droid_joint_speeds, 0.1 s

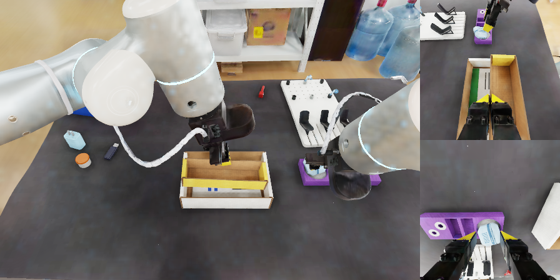R joints -34 -39 36 130 -114 29 -96, 562 -235 63, 45 0 -89, 2 100 1, 43. L joints 25 -59 -51 96 73 11 35, 549 3 99, 0 -28 -96, -100 2 0, 2. Camera 173 35 595, 67 0 -75, -1 -100 -1

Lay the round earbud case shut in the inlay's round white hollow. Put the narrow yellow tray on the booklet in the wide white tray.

[0.03, 0.00, 0.01, -0.03, 0.01, -0.01, -0.02, 0.53, 0.00, 0.00, 0.00, 0.00, 0.00, 0.00, 0.00, 1.00]
